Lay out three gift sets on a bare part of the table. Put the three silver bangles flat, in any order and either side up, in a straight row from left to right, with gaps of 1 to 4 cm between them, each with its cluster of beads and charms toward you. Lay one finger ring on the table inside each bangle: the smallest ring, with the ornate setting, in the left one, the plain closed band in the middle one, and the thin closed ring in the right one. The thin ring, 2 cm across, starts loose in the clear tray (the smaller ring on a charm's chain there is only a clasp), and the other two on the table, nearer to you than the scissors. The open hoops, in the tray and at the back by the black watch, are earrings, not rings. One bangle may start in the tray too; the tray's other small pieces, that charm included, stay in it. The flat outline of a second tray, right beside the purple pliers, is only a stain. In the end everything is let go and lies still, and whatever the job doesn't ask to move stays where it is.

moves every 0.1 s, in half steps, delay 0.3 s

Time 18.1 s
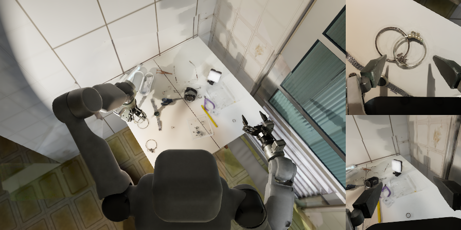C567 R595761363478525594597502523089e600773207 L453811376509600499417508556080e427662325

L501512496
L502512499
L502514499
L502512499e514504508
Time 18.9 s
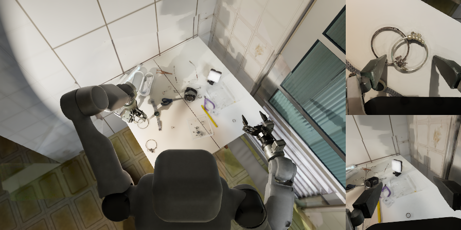C567 R595761363478525594597502523089e600773207 L453814376509600499417508556080e431663328

L501508496
L500500500
hold
hold
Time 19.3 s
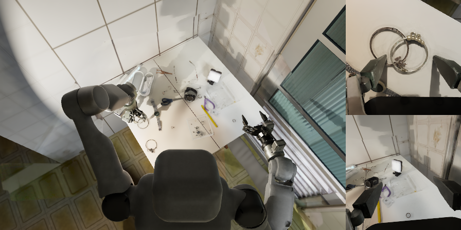C567 R595761363478525594597502523089e600773207 L453815376509600499417508556080e431663328

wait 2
L501500498500500500494
L500500500500500500494
L500500500500500500490
L501500498500500500492
L502500499500500500460
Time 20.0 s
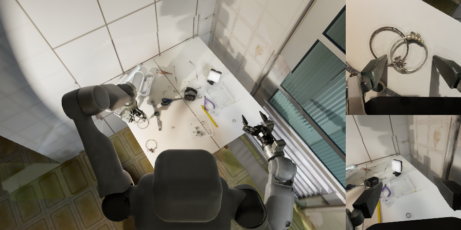C567 R595761363478525594597502523089e600773207 L452814377509600499417508556076e431663328

L503500497500500500460
L506502493499500498460
L504502493499500498460
L504502495498500499460
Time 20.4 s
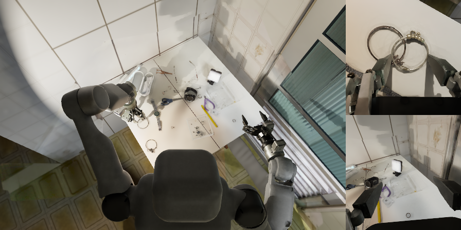C567 R595761363478525594597502523089e600773207 L452814377508600500417507556062e432663328

L504502495
L504502495
L501496496
L501490496
L501480498
L499470504
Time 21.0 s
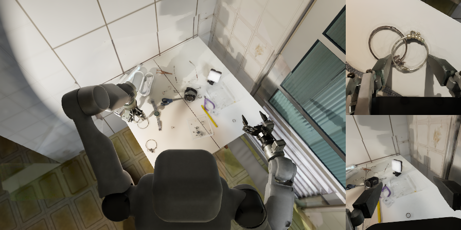C567 R595761363478525594597502523089e600773207 L452814377509600499417508556062e432663328

L498468506
L498470506
L497482503
L497492503
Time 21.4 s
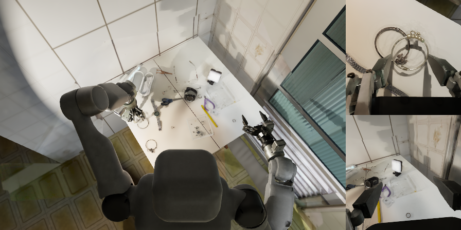C567 R595761363478525594597502523089e600773207 L453810376509600498417508556062e432661326

L498498501
L497498503
L497498503
L499498504
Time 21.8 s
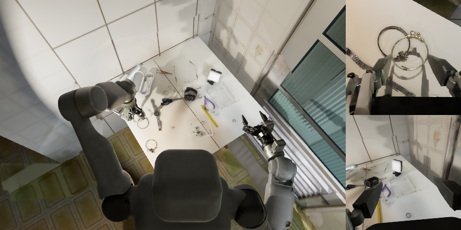C567 R595761363478525594597502523089e600773207 L453808376509600498417508556062e432659325

L499498504
hold
L511498491502492501490
L524500476502484501490
L544502455498478501490
L554502445497472503490
L539502459498484501490
L537502459498484501490e504494495
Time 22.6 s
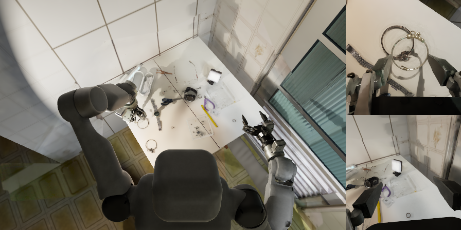C567 R595761363478525594597502523089e600773207 L458808371508600500410507542062e433656323

L544502455499472504490e501494496
L544502457498482501490
L542502456498482501490
L547502453499472502490e498500499
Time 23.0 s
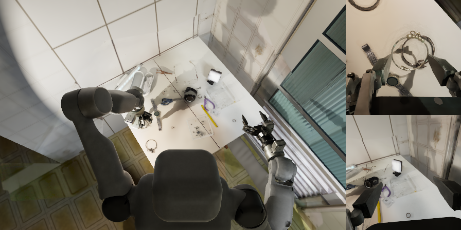C567 R595761363478525594597502523089e600773207 L466808363506600500404505527062e437654323

L539502457498484501490e477510502
L543502454496482501490
L549502452498472501490
L539502457499482502490e485516508
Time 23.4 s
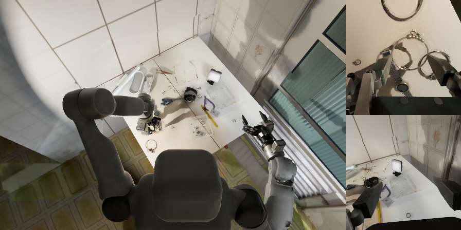C567 R595761363478525594597502523089e600773207 L472808356504600500401504513062e438654323

L535502458499482504490e469524512
L552504449496472501490
L546504455496482499490
L536504461499482502490e491524516
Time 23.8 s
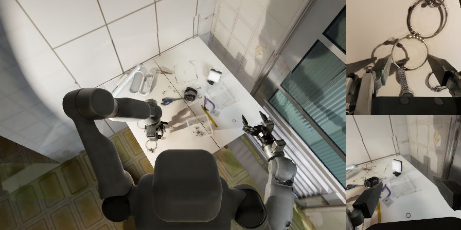C567 R595761363478525594597502523089e600773207 L479808349501600501400501494062e437656324

L540504455499472504490e487534523
L537504459496484499490
L522510475498496499490
L516518482500494500490
